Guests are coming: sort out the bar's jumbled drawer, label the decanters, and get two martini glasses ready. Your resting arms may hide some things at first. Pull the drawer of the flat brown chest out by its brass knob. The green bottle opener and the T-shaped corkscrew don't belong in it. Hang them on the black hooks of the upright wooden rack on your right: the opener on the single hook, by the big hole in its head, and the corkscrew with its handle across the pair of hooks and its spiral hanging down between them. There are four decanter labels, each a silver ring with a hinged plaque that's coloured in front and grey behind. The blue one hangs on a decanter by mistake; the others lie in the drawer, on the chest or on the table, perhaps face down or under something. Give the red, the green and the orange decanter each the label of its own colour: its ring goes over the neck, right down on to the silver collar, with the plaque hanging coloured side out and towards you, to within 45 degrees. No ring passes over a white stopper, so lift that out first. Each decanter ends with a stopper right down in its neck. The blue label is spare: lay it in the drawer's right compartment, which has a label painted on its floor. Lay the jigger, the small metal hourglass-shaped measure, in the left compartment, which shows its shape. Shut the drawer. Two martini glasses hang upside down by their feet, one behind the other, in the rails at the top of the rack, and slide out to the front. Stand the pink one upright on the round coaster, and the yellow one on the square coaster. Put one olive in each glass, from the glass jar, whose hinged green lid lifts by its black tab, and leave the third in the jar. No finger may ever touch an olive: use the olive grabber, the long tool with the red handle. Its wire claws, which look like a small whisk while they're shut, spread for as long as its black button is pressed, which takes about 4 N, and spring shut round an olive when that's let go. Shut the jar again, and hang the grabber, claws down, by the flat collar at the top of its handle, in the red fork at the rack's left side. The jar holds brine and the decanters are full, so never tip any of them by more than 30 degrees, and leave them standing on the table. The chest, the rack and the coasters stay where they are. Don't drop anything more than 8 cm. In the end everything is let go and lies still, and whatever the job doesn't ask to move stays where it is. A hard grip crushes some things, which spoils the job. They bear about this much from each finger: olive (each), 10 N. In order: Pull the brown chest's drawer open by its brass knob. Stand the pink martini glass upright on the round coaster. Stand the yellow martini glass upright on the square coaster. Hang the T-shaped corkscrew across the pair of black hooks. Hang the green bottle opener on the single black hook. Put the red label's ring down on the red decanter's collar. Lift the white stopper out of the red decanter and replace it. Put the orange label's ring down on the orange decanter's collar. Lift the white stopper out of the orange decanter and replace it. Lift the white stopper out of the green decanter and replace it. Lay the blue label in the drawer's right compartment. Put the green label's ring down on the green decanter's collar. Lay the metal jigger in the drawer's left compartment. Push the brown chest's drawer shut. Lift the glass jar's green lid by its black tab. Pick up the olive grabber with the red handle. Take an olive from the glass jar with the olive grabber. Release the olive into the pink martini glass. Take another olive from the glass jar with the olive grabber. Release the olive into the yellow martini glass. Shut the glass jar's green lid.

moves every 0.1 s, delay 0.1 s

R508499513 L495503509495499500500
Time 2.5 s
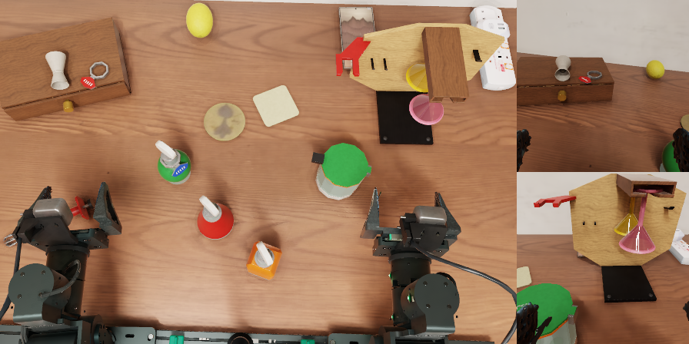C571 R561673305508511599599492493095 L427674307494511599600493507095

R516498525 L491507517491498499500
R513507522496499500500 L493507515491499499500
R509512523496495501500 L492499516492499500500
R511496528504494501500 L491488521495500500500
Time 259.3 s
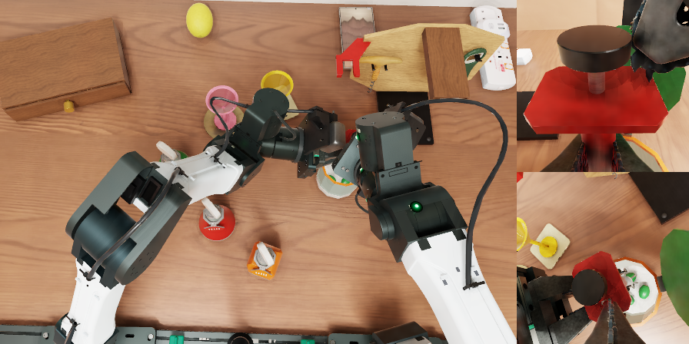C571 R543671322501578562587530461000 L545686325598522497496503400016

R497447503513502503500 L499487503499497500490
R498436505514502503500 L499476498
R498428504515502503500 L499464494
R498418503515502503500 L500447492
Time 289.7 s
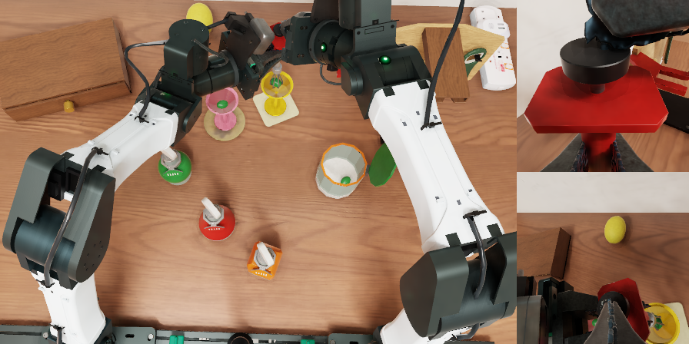C571 R510649366446556563584542535000 L513666366584523549550501413016

R501512498497502499500 L501496499
R501509498497501499500 L501495499
R501506498 L501495499
R500505498 L501495500
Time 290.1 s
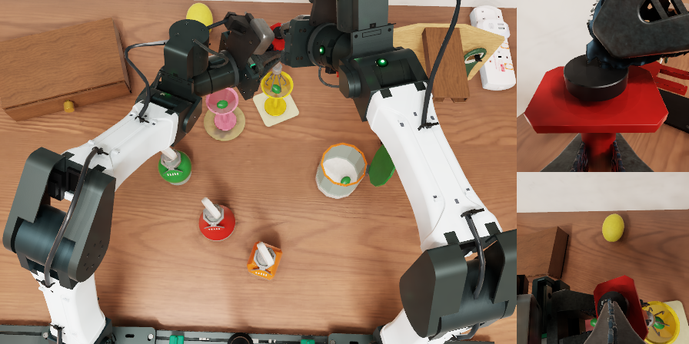C571 R510651366446556563584542534000 L513667366584523549550500413016

R500505498 L501495499
R500505498 L501495500
R500505498 L501495500
R500504499 L501495500
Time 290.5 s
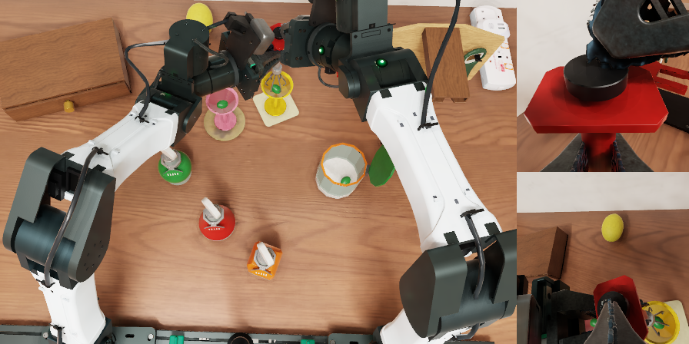C571 R510651366447557563584542533000 L513667366584523549550500413016

R500503499 L500495500
R500503499 L500495500
R500503499 L500495500
R500503500 L500495500
R500503500 L500495500
R500503500 L500495500
R500502500 L500495500
R500502500 L500496500
R500502500 L500496500
R500502500 L500496500
L500496500
R500502500 L500496500
R500502500 L500496500
R500502500 L500496500
R500494500 L500493500
R500486500 L500489500
R500474500 L500484501
R500463504 L499478502
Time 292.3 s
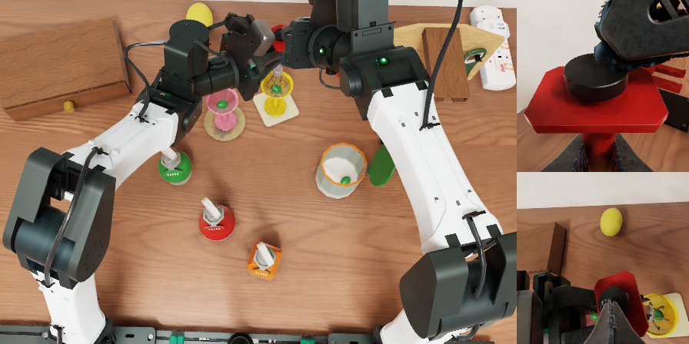C571 R510651364448561560585543531000 L513667365585523547548500412016

R504450504507500501500 L499471502
R510438500510500502500 L499469500
R510441502512500503500 L499477500
R520449498512500503500 L499484500
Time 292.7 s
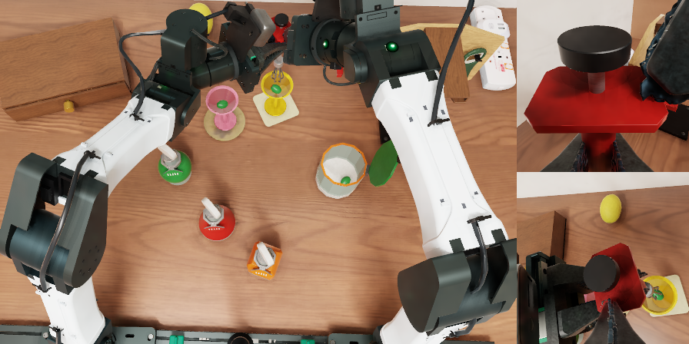C571 R511647361449566555586543528000 L513660366585521548549501413016

R533453495513500503500 L499490500
R533453494513500503500 L498492499
R534458491514498503500 L498499499
R533465489514497503500 L498509499496499502490
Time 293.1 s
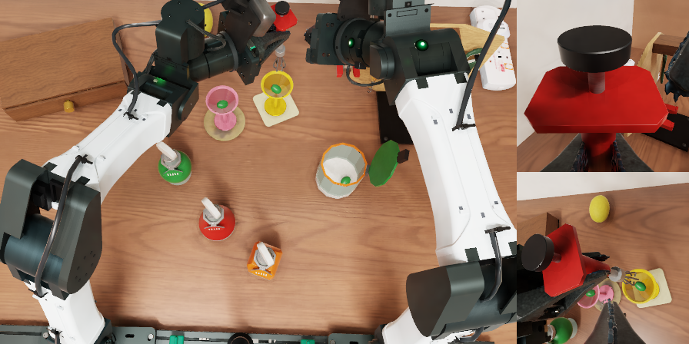C571 R520645359451566556587544525000 L513652366585518549549504413016

R538473489513496502500 L499515500494499503490
R528470494514496502500 L499516501494499503490
R526469493515496502500 L498515501495499502490
R527471490515495502500 L498514501495499502490
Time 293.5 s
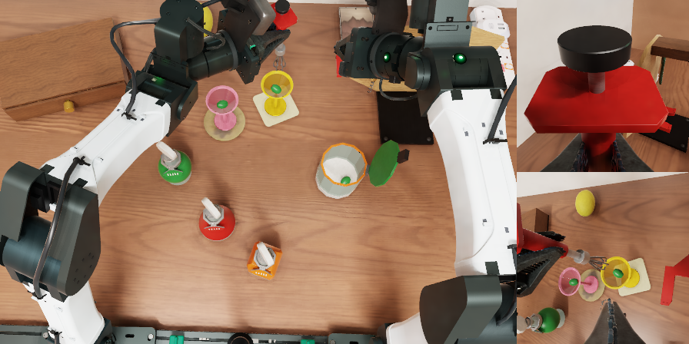C571 R531648355450567555586544523000 L513652366586518548549504413016

R535473489516496502500 L499514501496499502490
R526469494516496501500 L499512501497499502490
R524471493516496500500 L499509501
R526474491516496499500 L499509502
